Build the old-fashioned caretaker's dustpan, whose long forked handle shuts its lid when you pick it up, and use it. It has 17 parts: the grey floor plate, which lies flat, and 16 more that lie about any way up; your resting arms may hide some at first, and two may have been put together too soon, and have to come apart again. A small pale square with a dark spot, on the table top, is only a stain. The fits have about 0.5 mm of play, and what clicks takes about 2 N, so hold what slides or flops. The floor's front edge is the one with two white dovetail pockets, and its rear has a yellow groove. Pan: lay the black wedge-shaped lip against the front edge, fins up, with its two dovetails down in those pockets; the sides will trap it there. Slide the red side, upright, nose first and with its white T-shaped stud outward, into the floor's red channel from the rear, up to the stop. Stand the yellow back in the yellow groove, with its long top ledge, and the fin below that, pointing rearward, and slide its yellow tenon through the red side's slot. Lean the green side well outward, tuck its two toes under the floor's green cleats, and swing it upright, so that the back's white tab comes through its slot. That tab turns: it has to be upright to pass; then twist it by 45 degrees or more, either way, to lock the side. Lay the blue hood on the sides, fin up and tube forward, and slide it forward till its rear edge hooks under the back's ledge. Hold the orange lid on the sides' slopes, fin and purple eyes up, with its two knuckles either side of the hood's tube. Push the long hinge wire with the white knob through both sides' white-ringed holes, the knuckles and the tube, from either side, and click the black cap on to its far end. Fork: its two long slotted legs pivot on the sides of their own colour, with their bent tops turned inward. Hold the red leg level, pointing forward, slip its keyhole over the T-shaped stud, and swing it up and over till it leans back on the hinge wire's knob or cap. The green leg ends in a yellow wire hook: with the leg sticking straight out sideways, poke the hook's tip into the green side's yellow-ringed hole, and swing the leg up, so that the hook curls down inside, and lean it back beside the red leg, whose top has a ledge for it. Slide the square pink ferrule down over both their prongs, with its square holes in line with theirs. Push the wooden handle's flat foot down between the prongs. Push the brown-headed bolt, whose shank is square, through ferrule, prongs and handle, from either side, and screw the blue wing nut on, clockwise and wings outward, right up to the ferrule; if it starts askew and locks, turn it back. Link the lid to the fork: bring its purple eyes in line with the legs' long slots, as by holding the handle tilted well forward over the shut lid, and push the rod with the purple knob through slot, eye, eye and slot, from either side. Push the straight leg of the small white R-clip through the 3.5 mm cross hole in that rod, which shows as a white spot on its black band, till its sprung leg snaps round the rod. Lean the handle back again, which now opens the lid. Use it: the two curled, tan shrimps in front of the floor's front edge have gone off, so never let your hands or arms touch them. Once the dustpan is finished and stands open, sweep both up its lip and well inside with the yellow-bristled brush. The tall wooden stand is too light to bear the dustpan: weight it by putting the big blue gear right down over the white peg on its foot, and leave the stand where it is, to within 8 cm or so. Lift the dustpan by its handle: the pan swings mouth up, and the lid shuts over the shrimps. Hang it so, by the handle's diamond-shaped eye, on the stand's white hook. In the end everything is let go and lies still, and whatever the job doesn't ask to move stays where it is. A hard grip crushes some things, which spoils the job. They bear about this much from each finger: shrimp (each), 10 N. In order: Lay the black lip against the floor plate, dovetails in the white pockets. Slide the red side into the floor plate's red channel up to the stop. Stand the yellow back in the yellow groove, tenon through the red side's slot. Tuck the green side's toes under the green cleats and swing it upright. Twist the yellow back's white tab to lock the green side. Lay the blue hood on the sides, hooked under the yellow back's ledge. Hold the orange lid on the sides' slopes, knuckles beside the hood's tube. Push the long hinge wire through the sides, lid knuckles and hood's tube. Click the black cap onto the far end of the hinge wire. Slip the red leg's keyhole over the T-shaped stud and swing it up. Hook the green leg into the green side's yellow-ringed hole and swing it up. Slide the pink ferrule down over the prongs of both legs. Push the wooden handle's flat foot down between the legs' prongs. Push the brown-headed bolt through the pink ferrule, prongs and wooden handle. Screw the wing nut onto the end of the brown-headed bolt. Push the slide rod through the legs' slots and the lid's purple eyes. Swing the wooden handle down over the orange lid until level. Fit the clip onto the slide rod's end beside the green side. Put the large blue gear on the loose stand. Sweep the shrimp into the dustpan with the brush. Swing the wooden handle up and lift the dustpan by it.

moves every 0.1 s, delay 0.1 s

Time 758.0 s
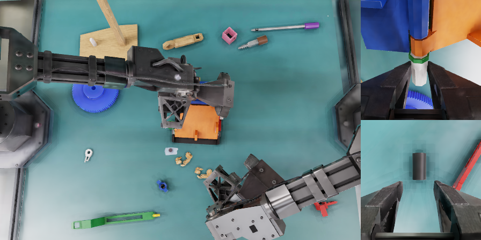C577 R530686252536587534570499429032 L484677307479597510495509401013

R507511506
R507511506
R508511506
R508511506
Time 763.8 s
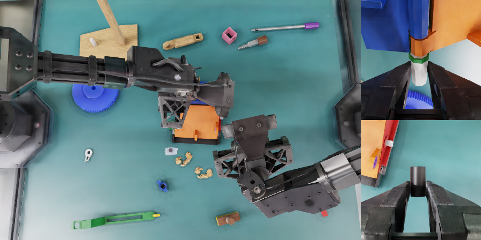C577 R531671281498577564597485520015 L484677307479597510495509401013

R501501520507480492490
R501501520508480492490
R501501519508480491490
R501502517509480491490
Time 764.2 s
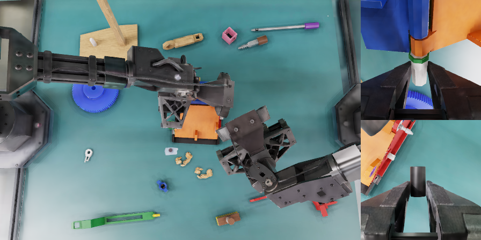C577 R531669287488572568587475543015 L484677307479597510495509401013

R502503517509481491490
R502504516509481490490
R502504515508481490490
R503505515508481490490
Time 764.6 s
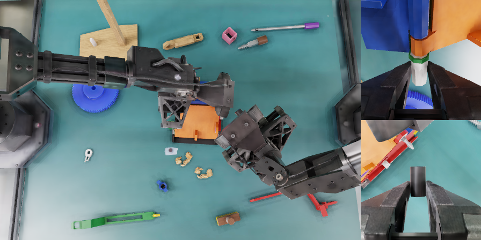C577 R530668292478567570571462559015 L484677307479597510495509401013

R503505514509481490490
R503506513509481490490
R504508512509481489490
R504509512509481489490
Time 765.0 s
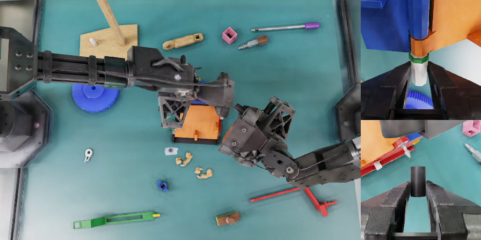C577 R530668297468564570550449570015 L484677307479597510495509401013

R504510511509481489490
R504513510509482489490
R504514510509483489490
R504513508506488491490
